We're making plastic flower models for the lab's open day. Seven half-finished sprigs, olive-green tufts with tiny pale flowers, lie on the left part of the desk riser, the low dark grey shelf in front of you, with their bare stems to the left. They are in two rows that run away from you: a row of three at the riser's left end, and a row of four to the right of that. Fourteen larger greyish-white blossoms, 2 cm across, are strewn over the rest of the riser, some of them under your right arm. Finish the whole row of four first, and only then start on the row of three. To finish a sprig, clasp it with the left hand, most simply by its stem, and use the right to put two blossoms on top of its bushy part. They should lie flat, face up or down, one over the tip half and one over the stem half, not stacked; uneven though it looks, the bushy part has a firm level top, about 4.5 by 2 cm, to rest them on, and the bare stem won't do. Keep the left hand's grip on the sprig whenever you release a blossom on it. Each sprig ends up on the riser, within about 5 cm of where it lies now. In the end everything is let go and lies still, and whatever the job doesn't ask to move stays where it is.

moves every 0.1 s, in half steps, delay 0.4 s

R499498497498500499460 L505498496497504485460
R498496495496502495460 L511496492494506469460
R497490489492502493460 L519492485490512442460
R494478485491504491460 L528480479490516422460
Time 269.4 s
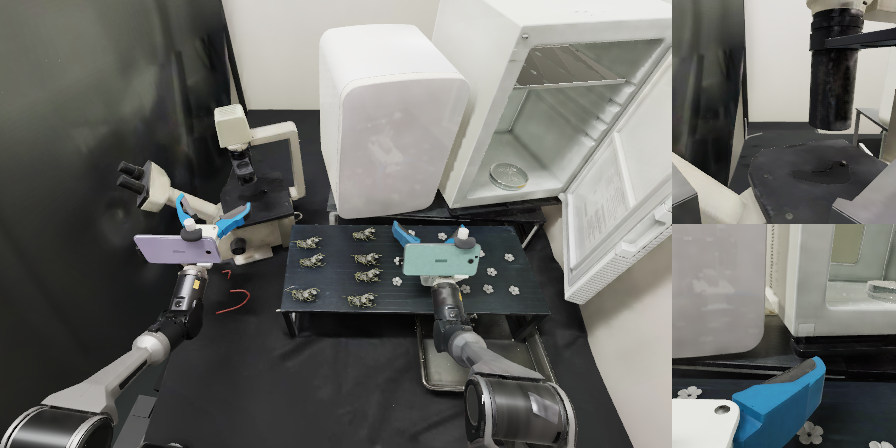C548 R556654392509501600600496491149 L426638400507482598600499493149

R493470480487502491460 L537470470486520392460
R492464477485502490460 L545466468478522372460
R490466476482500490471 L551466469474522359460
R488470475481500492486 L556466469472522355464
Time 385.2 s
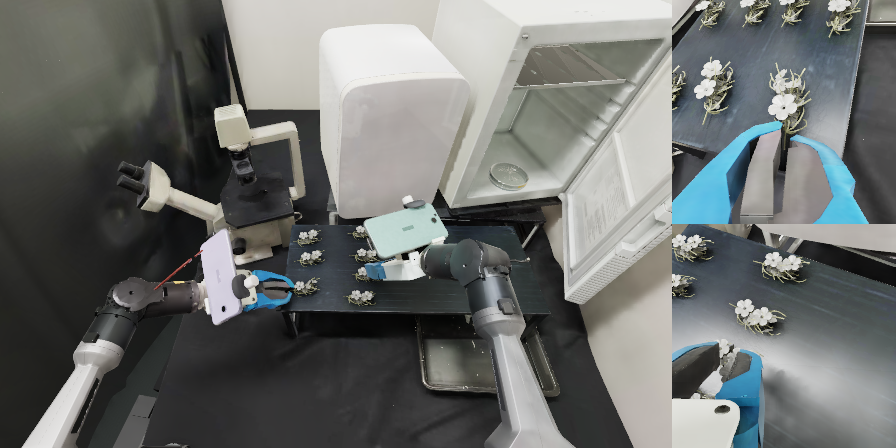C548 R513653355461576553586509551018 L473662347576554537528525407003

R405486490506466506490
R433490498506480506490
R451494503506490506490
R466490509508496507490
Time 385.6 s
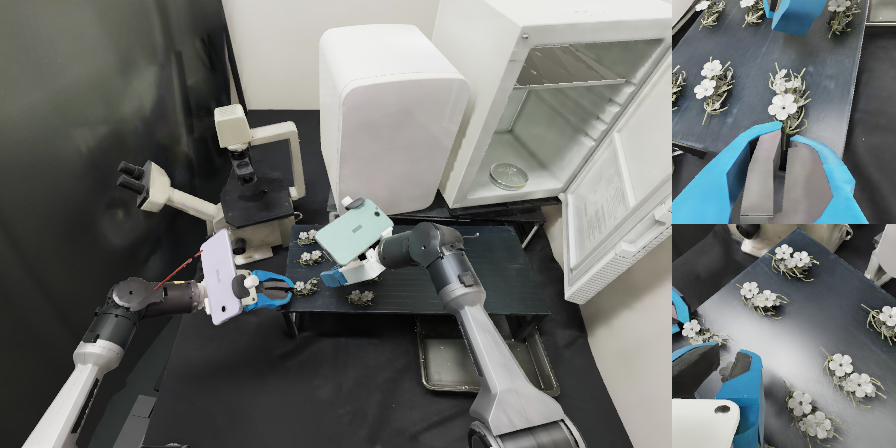C548 R490654351446576537564509576018 L473662347576554537528525407003

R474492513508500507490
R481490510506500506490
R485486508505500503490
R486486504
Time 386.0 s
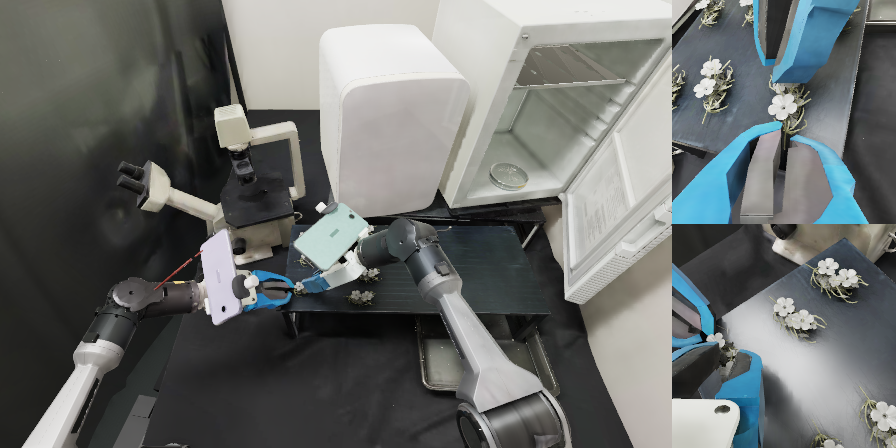C548 R483657350443576532558509581018 L473662347575554537528525407003

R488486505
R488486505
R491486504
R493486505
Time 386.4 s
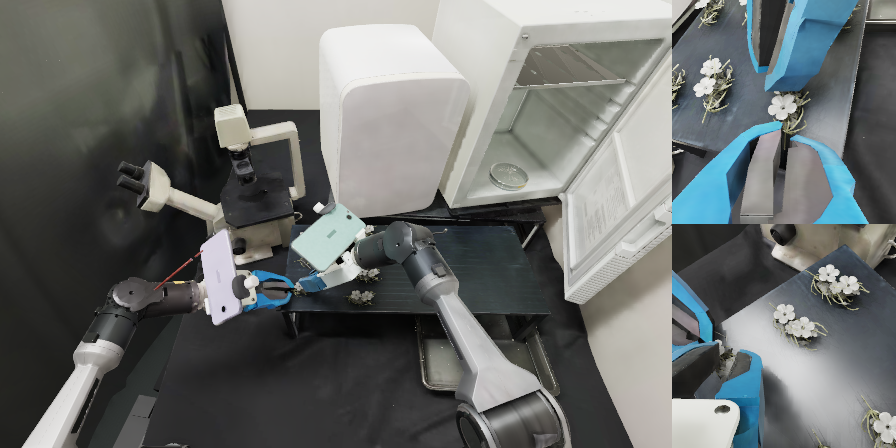C548 R482657351443575533558509581018 L473662347575554537527525407003

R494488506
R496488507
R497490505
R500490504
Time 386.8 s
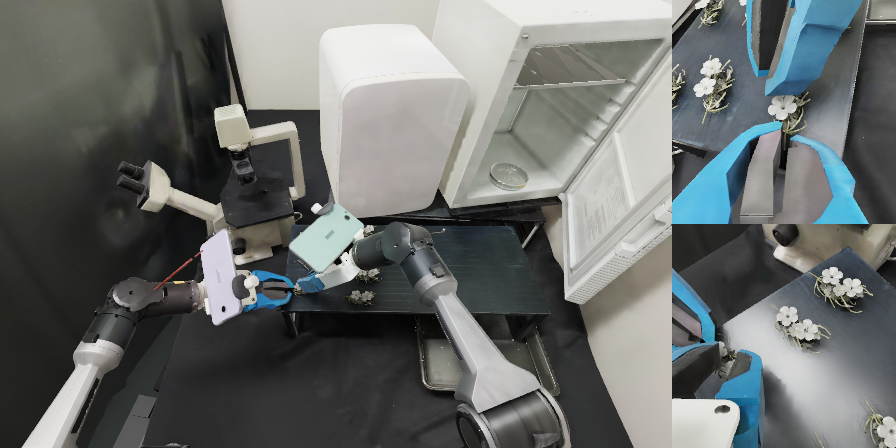C548 R481657350442575533557508582018 L473662347575554537528525407003

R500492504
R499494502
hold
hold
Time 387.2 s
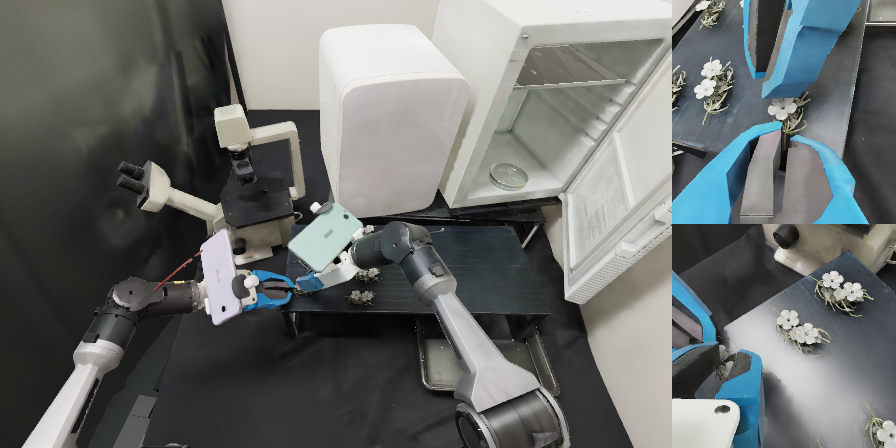C548 R480656351442574533557508582018 L473662347576554537528525407003

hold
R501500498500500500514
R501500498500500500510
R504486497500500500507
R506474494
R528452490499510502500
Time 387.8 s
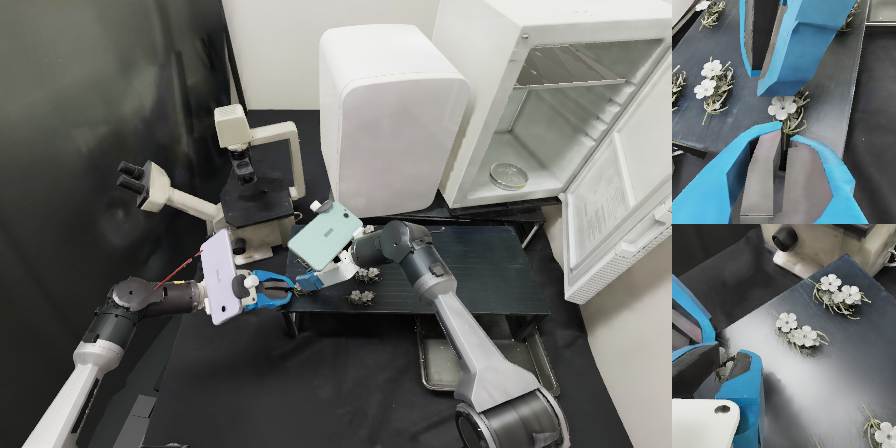C548 R480656351442574534557508581019 L473662347576554537528525407003

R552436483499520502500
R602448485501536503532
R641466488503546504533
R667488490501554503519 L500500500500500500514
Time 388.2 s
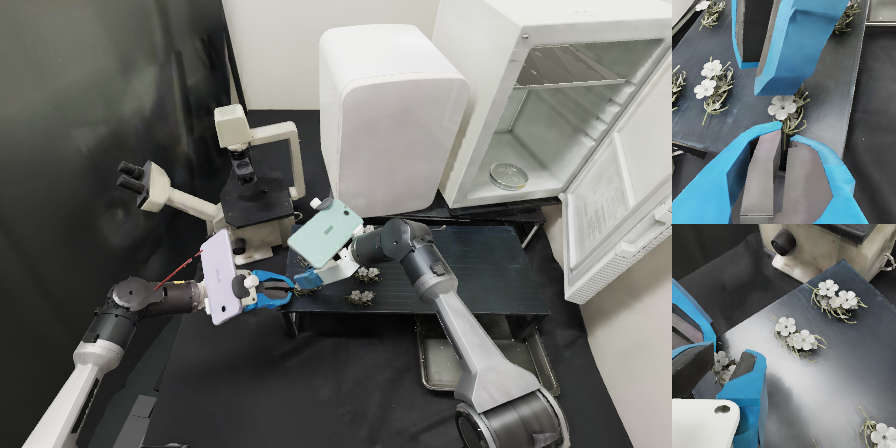C548 R480652352442574535559508581027 L473662347576554537528525407003

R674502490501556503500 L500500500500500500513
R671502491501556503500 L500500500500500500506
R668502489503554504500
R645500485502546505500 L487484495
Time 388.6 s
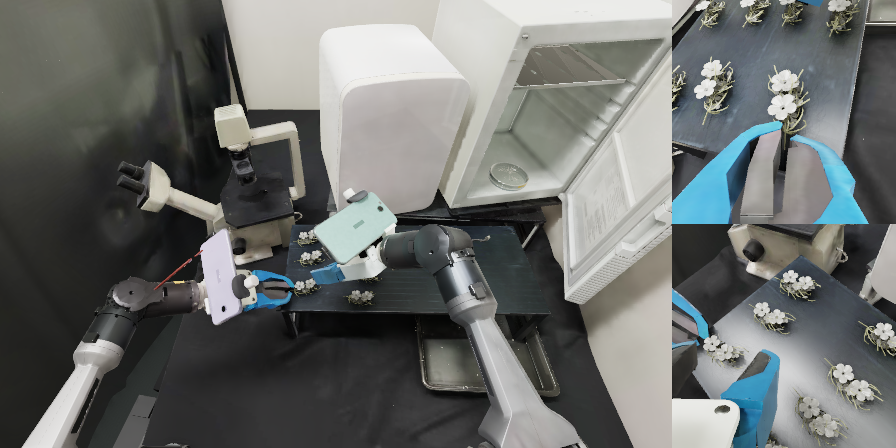C548 R500644350450571550576507565059 L473662347576554537528525407008

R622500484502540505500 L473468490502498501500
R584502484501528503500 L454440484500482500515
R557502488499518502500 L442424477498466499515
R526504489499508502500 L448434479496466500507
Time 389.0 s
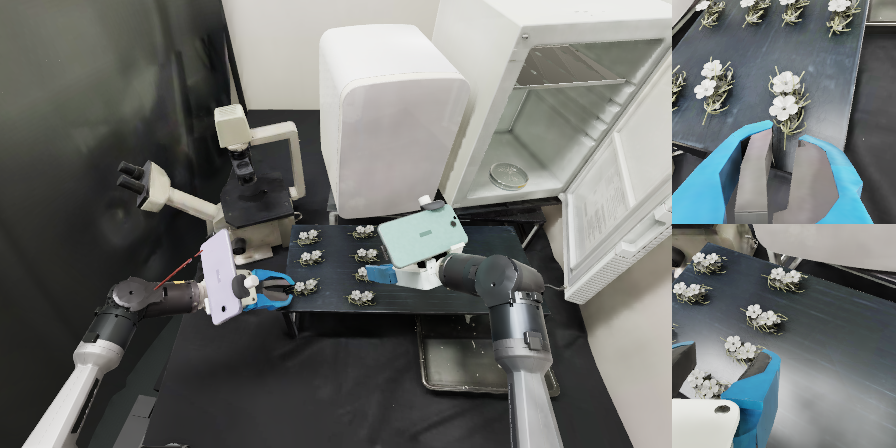C548 R530643350469569566593508536059 L473662347576554537528525407015

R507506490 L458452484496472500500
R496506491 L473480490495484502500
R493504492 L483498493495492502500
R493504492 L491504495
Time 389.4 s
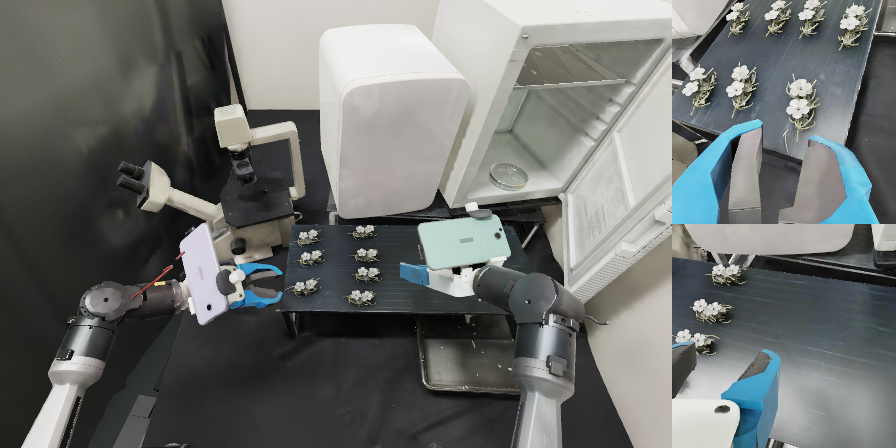C548 R542643350479568570597508522059 L466650345570553548540527412029

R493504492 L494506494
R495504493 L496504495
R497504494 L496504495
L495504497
